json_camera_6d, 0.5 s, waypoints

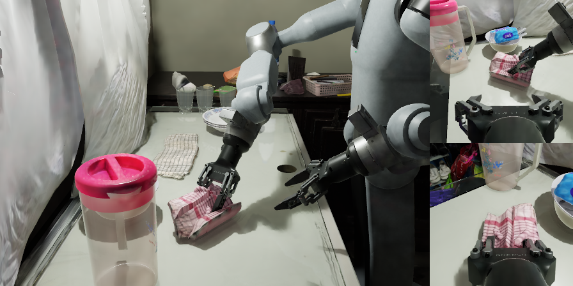R -27 161 973, -43 87 -23, -78 -23 58, 47. L 136 111 866, -75 45 49, 35 -37 86, 102. Camera 553, 0 -93 -38
{"right": {"position": [-0.027, 0.161, 0.973], "rotation": [-0.451, -0.430, -0.783, -0.783, -0.230, 0.577], "gripper": 0.047}, "left": {"position": [0.136, 0.111, 0.866], "rotation": [-0.567, -0.815, -0.119, 0.348, -0.368, 0.862], "gripper": 0.102}}

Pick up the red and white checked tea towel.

{"right": {"position": [-0.027, 0.161, 0.973], "rotation": [-0.450, -0.431, -0.782, -0.783, -0.230, 0.578], "gripper": 0.080}, "left": {"position": [0.136, 0.111, 0.866], "rotation": [-0.567, -0.815, -0.119, 0.348, -0.368, 0.862], "gripper": 0.102}}
